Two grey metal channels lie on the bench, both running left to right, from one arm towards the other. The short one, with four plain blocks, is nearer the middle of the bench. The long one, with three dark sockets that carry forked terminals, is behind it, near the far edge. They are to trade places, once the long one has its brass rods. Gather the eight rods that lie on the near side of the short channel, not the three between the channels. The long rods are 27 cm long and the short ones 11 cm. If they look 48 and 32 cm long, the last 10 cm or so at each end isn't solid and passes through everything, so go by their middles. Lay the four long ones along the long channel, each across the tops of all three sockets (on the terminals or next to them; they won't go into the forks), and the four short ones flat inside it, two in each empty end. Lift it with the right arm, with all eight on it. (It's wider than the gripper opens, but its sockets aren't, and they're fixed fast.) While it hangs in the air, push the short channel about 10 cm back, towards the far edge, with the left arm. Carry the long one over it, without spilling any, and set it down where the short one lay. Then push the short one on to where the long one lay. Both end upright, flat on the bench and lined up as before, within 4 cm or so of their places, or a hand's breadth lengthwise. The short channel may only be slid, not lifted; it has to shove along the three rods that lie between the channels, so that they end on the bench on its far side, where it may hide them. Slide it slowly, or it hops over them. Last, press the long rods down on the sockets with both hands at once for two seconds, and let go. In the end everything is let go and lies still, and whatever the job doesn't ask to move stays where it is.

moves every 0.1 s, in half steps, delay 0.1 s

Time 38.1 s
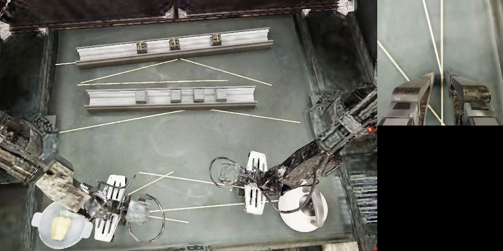C569 R533711287463593505487501401012 L461708267529596495515501599012

R502502500500502498494 L496500500500500502494
L498500500
hold
L496502501
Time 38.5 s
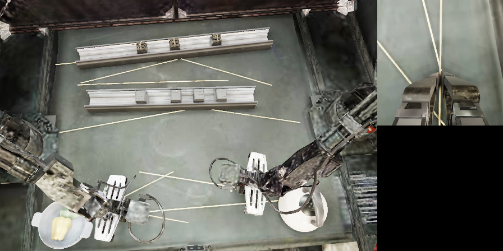C569 R533711287463593505487500401001 L461708267529596495515501599002

R497492506 L498490500
R495482507 L498478500
R485458510500500502499 L497452506
R473434507 L501426508
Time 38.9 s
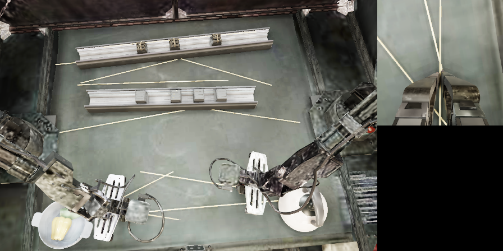C569 R534710287465593506488502401001 L459707267526596496515500599002

R464418530495500505499 L500416536497498496499
R465414552495498507499 L498420564497494494499
R460424594495498507499 L489438607497490496499
R459436622495496507499 L478456630498488498499
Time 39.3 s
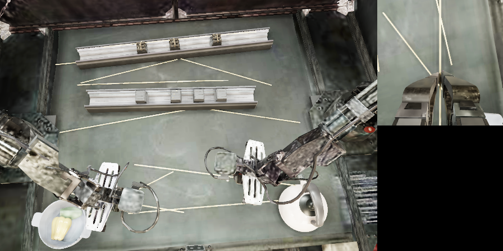C569 R530700294465594506491503400001 L458696274527596496515500599002

R460448642497496506499 L473466640498486500499
R462450646497498508499 L471470639498486498499
R462452644497496508499 L467472639498488500499
R460454644497496508499 L467472639498488500499
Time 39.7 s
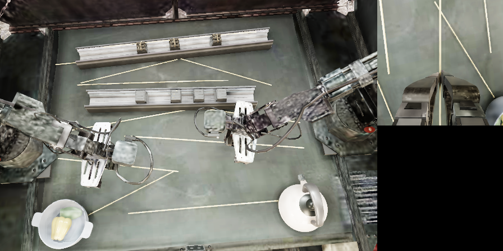C569 R524693317465594503497502400001 L453690298527596497510500600002

R456458646497498508499 L467474639498486500499
R452458645497498510499 L467474639498486498499
R450466647497498510499 L467478639498486498499
R448474647497498508499 L467482639498486500499
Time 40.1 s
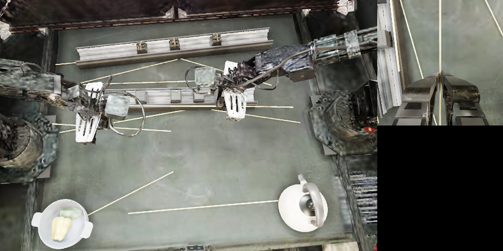C569 R518689342464593500503501400001 L447686323527596499505500600002

R447476649499496508499 L471484639498486500499
R449478651499496506499 L474488642498486498499
R449476651499496508499 L476492644498486498499
R451476653501496508499 L476492646499486496499
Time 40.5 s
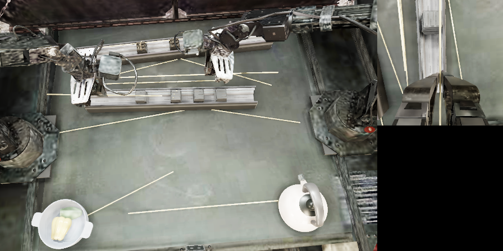C569 R510688367463593497508500400001 L440685347526597500498501600002

R451474651501496508499 L474494646500488498499
R452472647501496506499 L474494648500488498499
R461474624501496506499 L475496640500488498499
R467474605503496506499 L475498634500488496499
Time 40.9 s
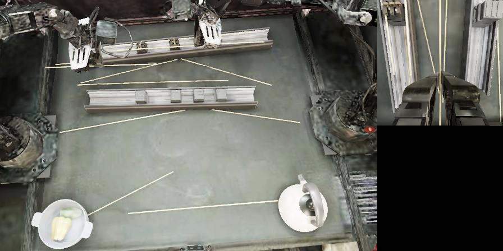C569 R503688391462592494512498401001 L435686371525597501492501600002

R475482569503498506499 L481516604500492496499
R482490546503500506499 L488532579502494496499
R489500527505500507499 L496542548
R492504517505500505499 L501544528
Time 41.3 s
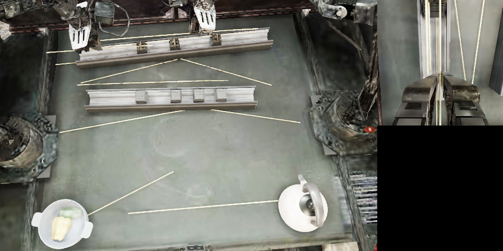C569 R500690401463593493514498401001 L431691386525597501488502599002

R492500513505502505499 L502540516
R495502507 L499540508
R497498506504502502499 L498534504
R498496504 L498528504
